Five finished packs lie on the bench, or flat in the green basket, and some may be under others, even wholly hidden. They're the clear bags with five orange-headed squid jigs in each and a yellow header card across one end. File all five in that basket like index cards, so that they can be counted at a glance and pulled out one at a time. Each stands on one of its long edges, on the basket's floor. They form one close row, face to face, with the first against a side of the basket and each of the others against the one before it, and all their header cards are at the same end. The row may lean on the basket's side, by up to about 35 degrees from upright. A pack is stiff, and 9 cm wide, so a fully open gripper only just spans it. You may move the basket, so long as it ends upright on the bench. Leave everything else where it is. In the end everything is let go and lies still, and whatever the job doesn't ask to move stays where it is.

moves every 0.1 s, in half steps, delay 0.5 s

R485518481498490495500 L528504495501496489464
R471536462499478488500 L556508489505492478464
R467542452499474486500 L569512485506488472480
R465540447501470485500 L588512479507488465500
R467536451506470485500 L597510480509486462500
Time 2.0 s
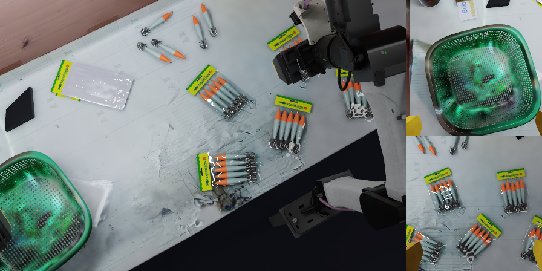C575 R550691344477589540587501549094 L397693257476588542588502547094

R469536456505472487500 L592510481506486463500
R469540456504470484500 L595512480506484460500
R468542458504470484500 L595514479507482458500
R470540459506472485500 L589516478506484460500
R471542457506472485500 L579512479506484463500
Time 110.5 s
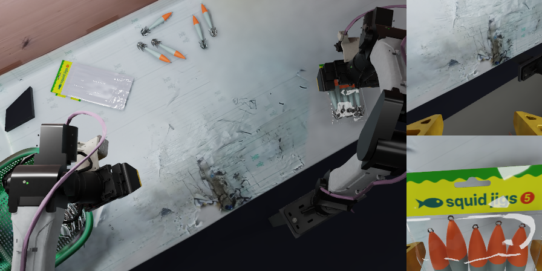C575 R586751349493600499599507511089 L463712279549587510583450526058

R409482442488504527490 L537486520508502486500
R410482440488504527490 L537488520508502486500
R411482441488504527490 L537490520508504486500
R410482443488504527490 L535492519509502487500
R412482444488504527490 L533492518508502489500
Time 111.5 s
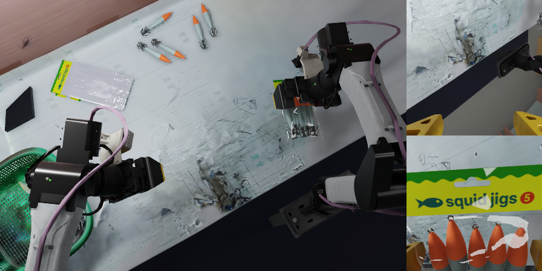C575 R553740333469595496594532516089 L475709283560579512577439518058

R412482457490506527490 L525506509503502490500
R414482458490506527490 L524506511503502490500
R412482462490506527490 L522506510503502490500
R412480464490506527490 L520506509502502492500
R412480466490506527490 L519506508502500492500
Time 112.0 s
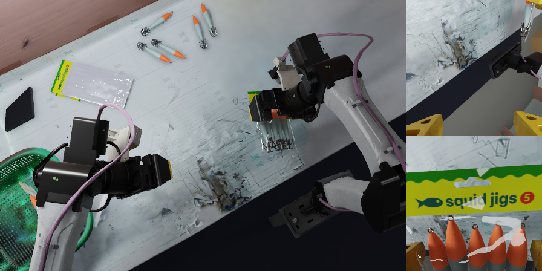C575 R537735323458590491589543516089 L479709284563576513575435514058

R412480466490506527490 L519506508502500492500
R409478467492506528490 L517506507501500494500
R409478467492504528490 L515504506501500494500
R408476469492504528490 L512504507501500494500
R407474470494504528490 L511504506501500494500
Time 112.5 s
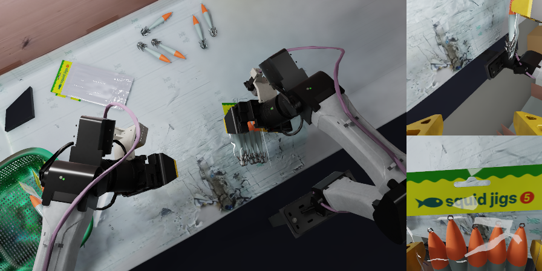C575 R521731315447584488583554516089 L482709285566574513573433512058

R407474470494504528490 L511506506501500494500
R432484486495506522490 L511506506
R459494501497506514490 L518512509
R478504511498506508490 L524514511
R487510511498504504490 L530520512
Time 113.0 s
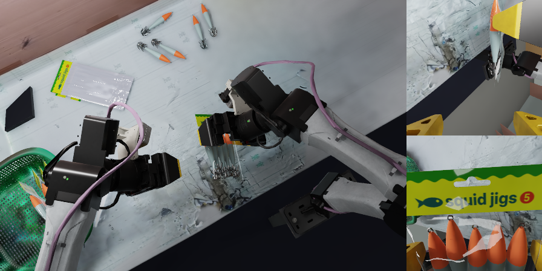C575 R507728307438577485576563515089 L483709285566574513573432512058

R490512510 L530526512
R490512510 L529528513
R492510507 L526526514
R495504504 L521522516
R496500503 L516520513
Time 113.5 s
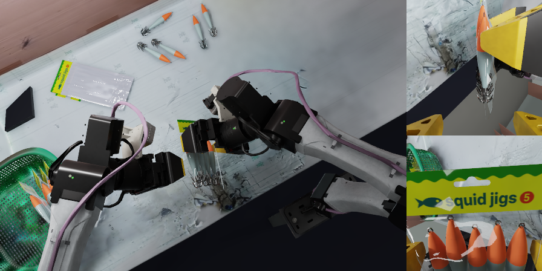C575 R498724303431571484570570513089 L487711286568572512572431511058

L511518513
L508520511
L508518511
L506520510
L506520510
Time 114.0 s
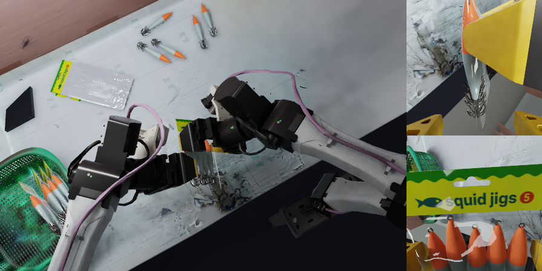C575 R496725304431571485569571513089 L492715286569571511570430511058

L501516510
L498512508504496505500
L495508509504496505500
L495508509503498504500
L496504507
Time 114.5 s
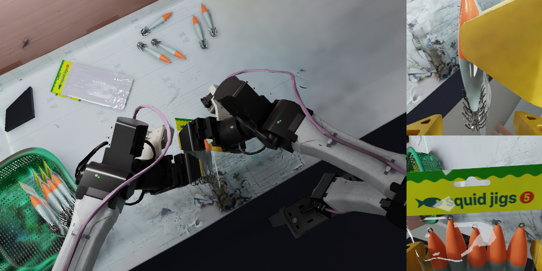C575 R496725304430570485569571513089 L494718286570571511570429512058

L496504507504498505500
L496502507
L497502505
hold
hold
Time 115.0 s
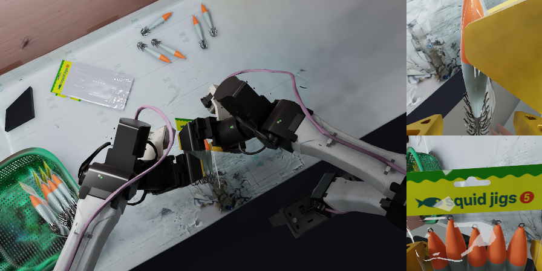C575 R496725304430570485569571513089 L495719286570571511570429512058

hold
hold
L500500500500500500460
L500500500498500499460
L500500500498500499461
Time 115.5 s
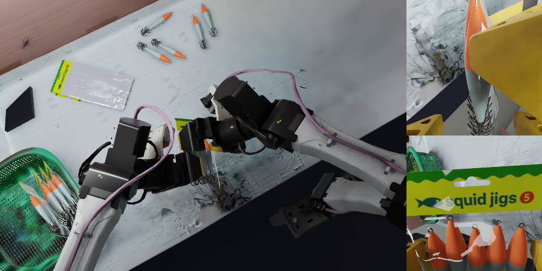C575 R496725304430570485569571513089 L494720287568572513571431511058

L500500500500500500481
L498500499500500500487
L498500499500500500488
L498500499500500500488
hold
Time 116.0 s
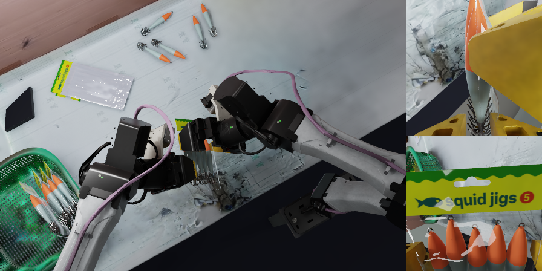C575 R496725304431570485569571512089 L494720288568572513571430511014

R500500500500500500514
R500500500500500500505
R508492502
R514486503
R519482503 L473486490499496506490
R519476503 L449472481495490513490
R520474504 L425458475494486520490
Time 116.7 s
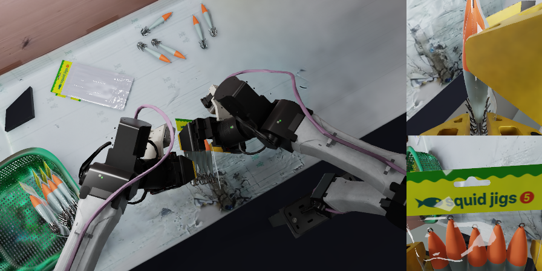C575 R496725304431570485569571512091 L494720288568572513571430511013

R517476507506500501500 L433452482500486516490
R513472505507500504500 L432442479505488516490
R509466505509498505500 L431446472504490518490
R511462506508498506500 L417448469502488522490
R506464506508498506500 L433456477502490517490
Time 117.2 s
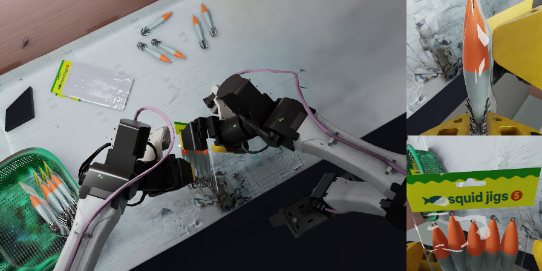C575 R498725304431570483570571510093 L492721286566575511573434515013

R507466504508498506500 L433458473502490517490
R507466504506496506500 L428462468501492519490
R509462505506498506500 L412460464502488522490
R504464505508498506500 L431462472504492518490
R503466506508498506500 L433464468504492518490
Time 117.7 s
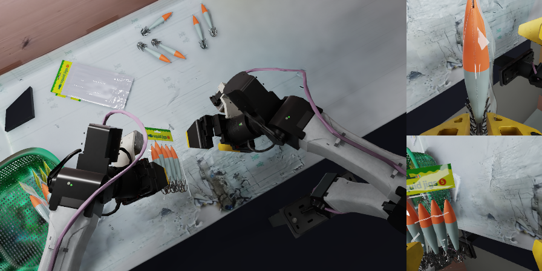C575 R501724305432571484571570509093 L478715282555582515579443524013

R502468508509500505500 L428468468501492519490
R501466514507502504500 L412468464499488522490
R501468512508502506500 L433470473501490519490
R501470514507504504500 L435470469507492520490
R501474514507504504500 L429474467512492520490
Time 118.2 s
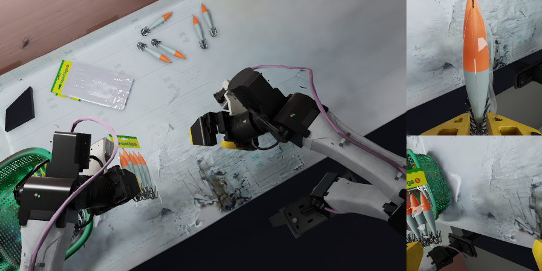C575 R503722305432571484571570509093 L465712278545588516582453531013

R503470515507506504500 L412474462515488522490
R501472514507504504500 L431480468511490517490
R503472515507506504500 L436488468507492520490
R502470517507506504500 L430494469504492522490
R504470518507508504500 L414496465504488527490
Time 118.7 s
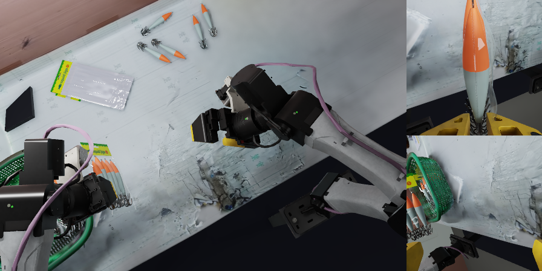C575 R504720307431571485571570507093 L451709274533593518585463538013

R501470514507506504500 L432492470504490522490
R501472514507506504500 L435494469501492523490
R502472517507508504500 L429496467498490524490
R503470520507510504500 L412500462496486528490
R502472517507508504500 L433498468498490521490
